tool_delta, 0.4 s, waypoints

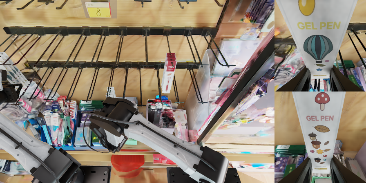R -138 750 444, 1 29 96, 100 -1 -1, 32. L -535 537 451, 1 43 90, 100 0 -1, 32. Camera 1051, -1 79 61, 100 1 0

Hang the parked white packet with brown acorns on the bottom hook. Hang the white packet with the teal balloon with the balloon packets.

R500500500500500500468 L501502500499500500468
